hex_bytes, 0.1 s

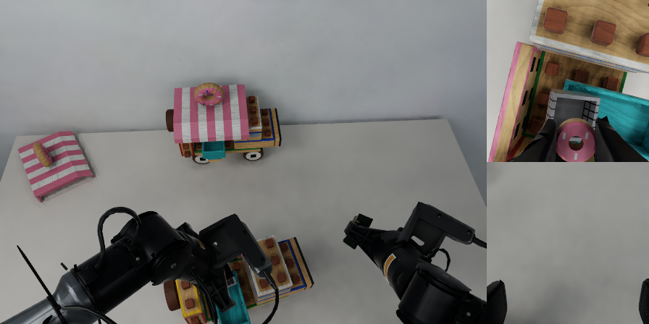R 228 588 230, 9 76 64, 88 24 -41, 78. L -38 612 177, 28 95 15, 52 -2 -86, 22. Camera 800, 0 84 54, 100 0 0

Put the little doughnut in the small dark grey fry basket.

80080080080080080033C7EF807822800800800FFF
